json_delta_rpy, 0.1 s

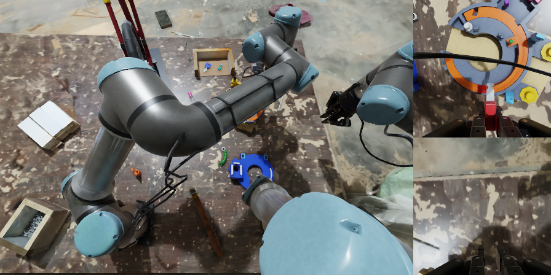R 371 -452 218, 2 -2 -100, -100 5 -2, 19. L 521 -283 148, -23 -13 -97, 97 -10 -21, 15. Camera 82 12 780, 36 -3 -93, -1 -100 2

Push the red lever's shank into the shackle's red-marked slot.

{"left": {"position": {"x": -4.8, "y": -7.9, "z": -7.9}, "rotation": {"roll": 1.2, "pitch": -2.0, "yaw": -0.3}, "grip": 0.00}}
